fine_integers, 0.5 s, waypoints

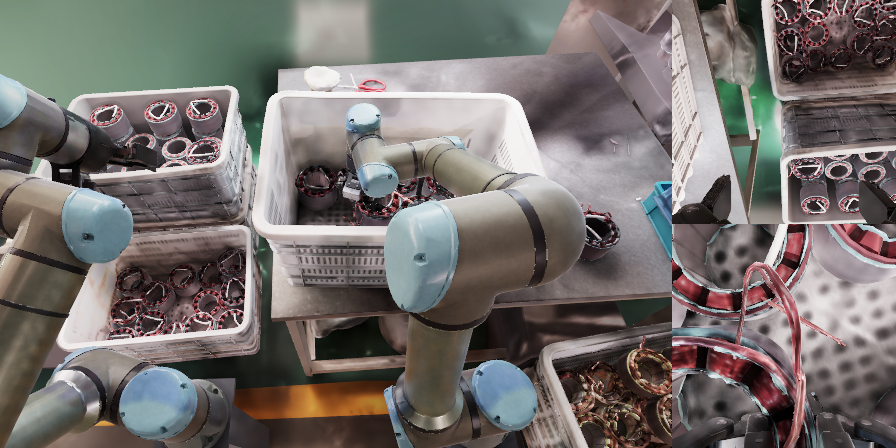R 511 -84 95, 0 0 -100, 34 94 0, 23. L 374 362 430, 47 -1 -88, 3 100 0, 88. Camera -124 -23 982, 54 1 -84, -2 -100 -2
51108,-8389,9460,-5474,-30917,35,2341,37353,36204,43049,353,26510,-113,8758

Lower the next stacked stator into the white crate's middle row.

51116,-8386,7231,-5481,-30902,40,22,37352,36205,43051,353,26509,-112,8760
